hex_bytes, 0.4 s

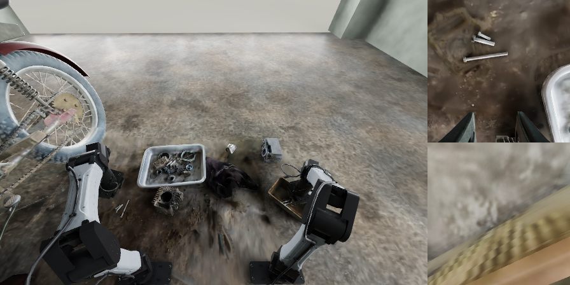R 389 807 336, -1 100 1, 26 1 -97, 18. L -404 644 300, -17 98 7, 21 -3 98, 32. Camera 825, 0 75 66, 100 0 0

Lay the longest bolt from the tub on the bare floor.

8028078027FB7F9802FFF87D7B096685878846EAD9
